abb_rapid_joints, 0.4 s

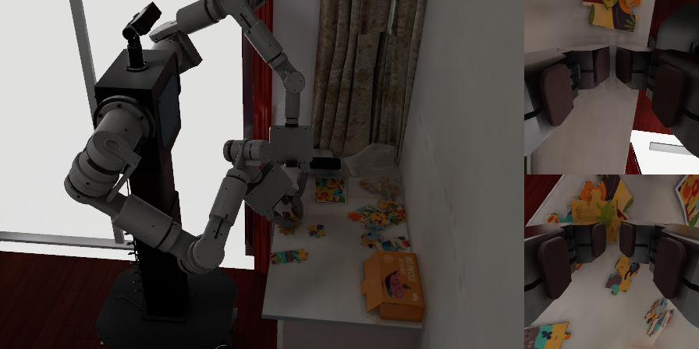R joints 144 -90 31 96 -146 90 -61, 489 13 21, 42 37 -83, 64 52 56, 27. L joints 152 -105 -97 -76 151 38 88, 464 114 16, 3 -32 -95, -99 -11 1, 21. Camera 539 -1560 1284, -9 82 -56, 99 10 0
T_ROB_R: MoveAbsJ [144.3,-89.7,31.3,96.1,-146.2,89.8,-60.8], vmax, fine, tool0;
T_ROB_R: g_MoveTo 26.8;
T_ROB_L: MoveAbsJ [152.1,-104.9,-97.3,-75.6,150.5,38.5,88.4], vmax, fine, tool0;
T_ROB_L: g_MoveTo 20.5;

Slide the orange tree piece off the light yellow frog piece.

T_ROB_R: g_MoveTo 26.7;
T_ROB_L: MoveAbsJ [151.1,-108.7,-98.0,-75.5,147.1,36.0,81.6], vmax, fine, tool0;
T_ROB_L: g_MoveTo 20.3;
